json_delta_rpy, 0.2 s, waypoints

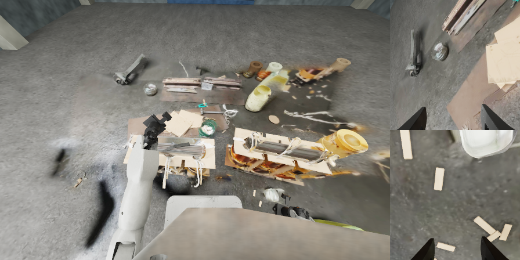R 101 -511 166, 7 -1 -100, -35 -94 -2, 40. L 570 277 599, 89 6 -46, -34 -60 -72, 47. Base. Camera 161 59 1157, 51 0 -86, 0 -100 0

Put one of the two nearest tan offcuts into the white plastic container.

{"right": {"rotation": {"roll": -0.1, "pitch": 0.0, "yaw": 0.0}, "grip": 0.44}, "left": {"rotation": {"roll": -0.1, "pitch": 0.0, "yaw": 0.0}}, "base": {"forward": 9.3, "left": -2.8, "turn_left": 0.4}}
